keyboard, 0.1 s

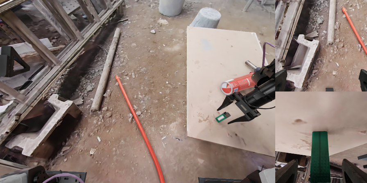R 344 499 179, -52 82 -23, 38 -1 -92, 55. L -347 253 225, 0 88 47, 100 1 -3, 90. Camera 553, -1 86 51, 100 2 0

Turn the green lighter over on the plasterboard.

R> d2 r3 s1 l3 z10
